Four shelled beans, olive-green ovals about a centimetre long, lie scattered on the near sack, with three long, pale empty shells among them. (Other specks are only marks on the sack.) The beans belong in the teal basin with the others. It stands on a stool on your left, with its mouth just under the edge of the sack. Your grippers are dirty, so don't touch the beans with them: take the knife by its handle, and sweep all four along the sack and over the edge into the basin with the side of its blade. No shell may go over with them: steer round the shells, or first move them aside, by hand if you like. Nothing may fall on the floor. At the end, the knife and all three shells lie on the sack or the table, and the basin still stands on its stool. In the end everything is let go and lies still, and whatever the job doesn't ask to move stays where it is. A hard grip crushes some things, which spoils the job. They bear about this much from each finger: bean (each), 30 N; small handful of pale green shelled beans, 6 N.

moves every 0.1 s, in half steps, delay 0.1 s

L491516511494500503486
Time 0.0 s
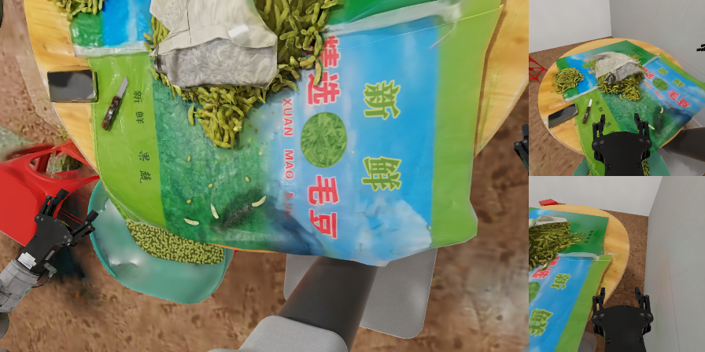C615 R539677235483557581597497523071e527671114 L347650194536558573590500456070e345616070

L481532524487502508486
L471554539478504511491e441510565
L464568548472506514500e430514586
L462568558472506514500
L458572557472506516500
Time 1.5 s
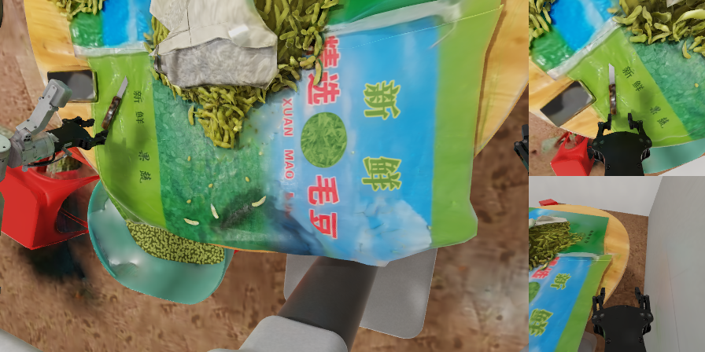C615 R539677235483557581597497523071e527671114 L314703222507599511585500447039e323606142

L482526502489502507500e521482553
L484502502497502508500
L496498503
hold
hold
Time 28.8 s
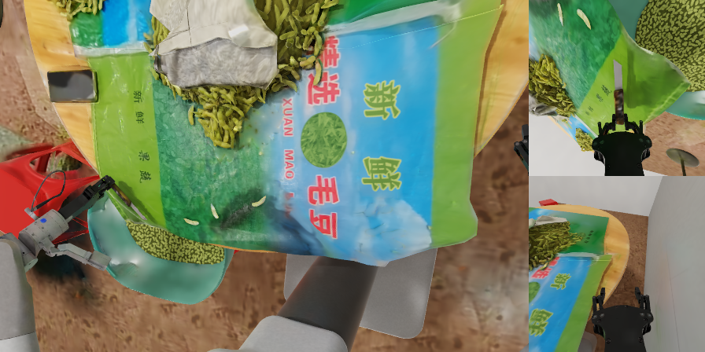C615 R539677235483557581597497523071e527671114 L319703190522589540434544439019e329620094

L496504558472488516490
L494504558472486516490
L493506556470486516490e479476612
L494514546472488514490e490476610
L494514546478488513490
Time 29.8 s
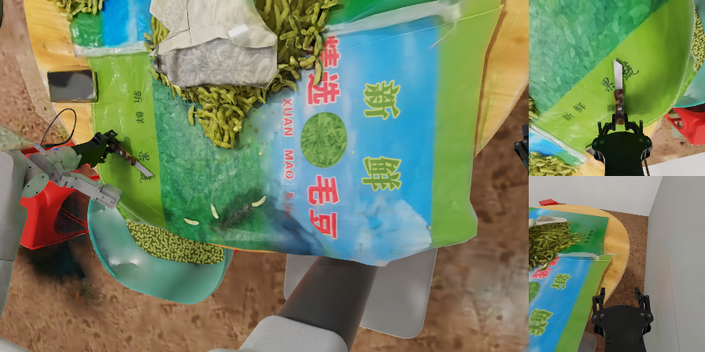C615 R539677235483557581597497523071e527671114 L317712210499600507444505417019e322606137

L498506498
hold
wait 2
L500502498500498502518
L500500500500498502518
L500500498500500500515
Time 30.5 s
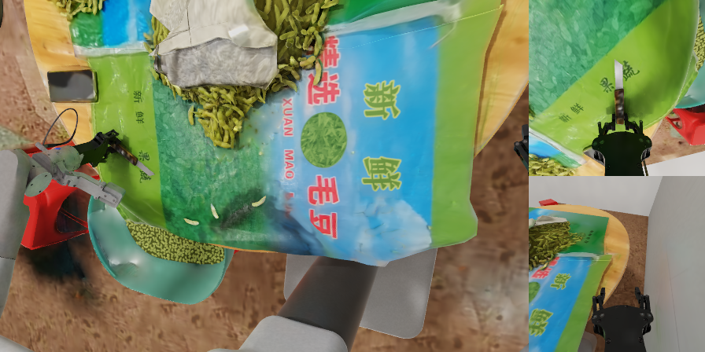C615 R539677235483557581597497523071e527671114 L317713210498600506445504417026e322606138

hold
hold
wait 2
L500476500
L500454500
L503426506502500498534
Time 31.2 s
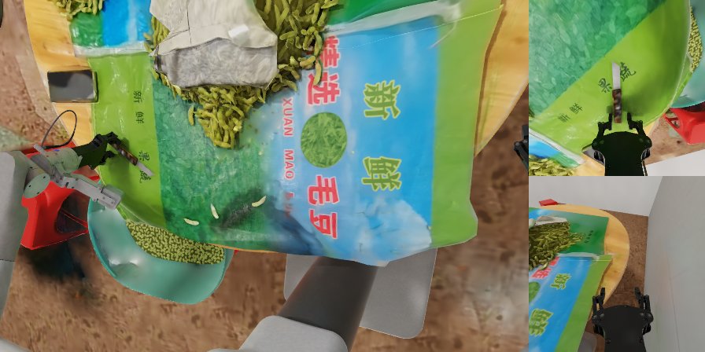C615 R539677235483557581597497523071e527671114 L316710208498600505445503417035e322606136

L505408505502500498534
L505416507504500499523
L505432509504500499506
L503464506
L501486506
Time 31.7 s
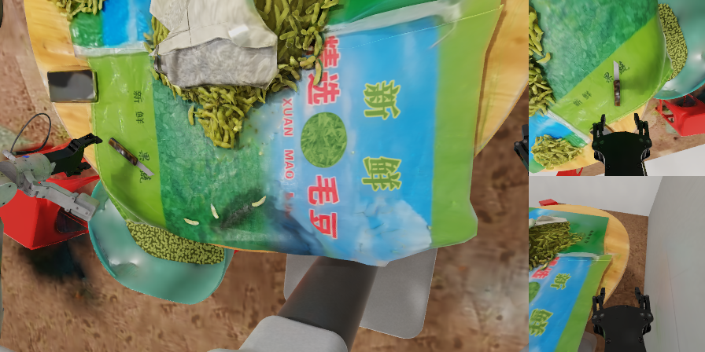C615 R539677235483557581597497523071e527671114 L317693208498600505445503417069e321608128

hold
hold
hold
hold
hold
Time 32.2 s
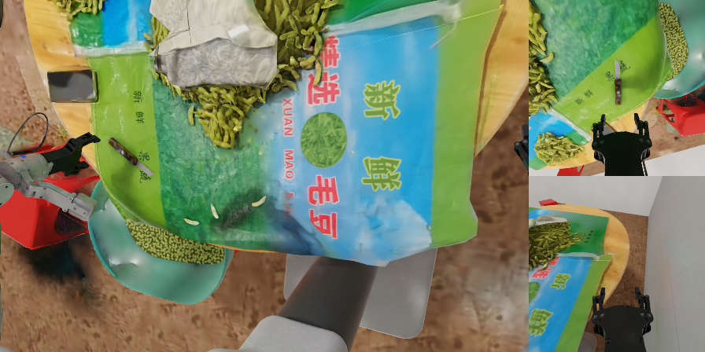C615 R539677235483557581597497523071e527671114 L317692209498600506445504417069e321608128

hold
hold
hold
hold
hold
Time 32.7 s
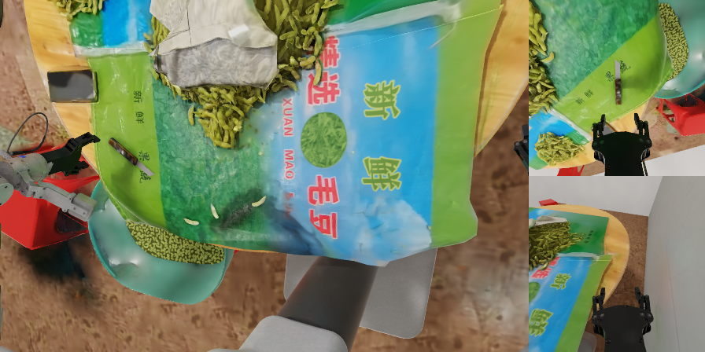C615 R539677235483557581597497523071e527671114 L317692209498600506445504417069e321608128

hold
hold
hold
hold
hold
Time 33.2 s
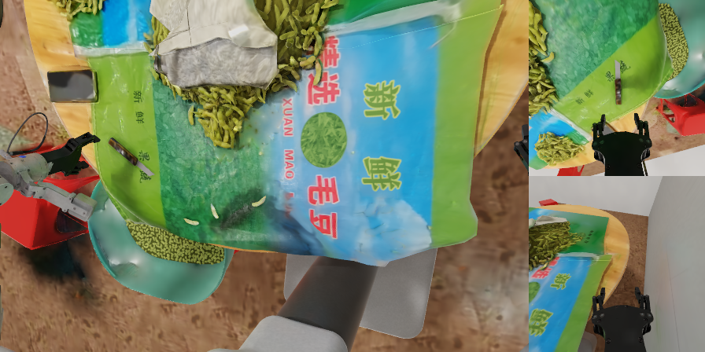C615 R539677235483557581597497523071e527671114 L317692209498600506445504417069e321608128

done
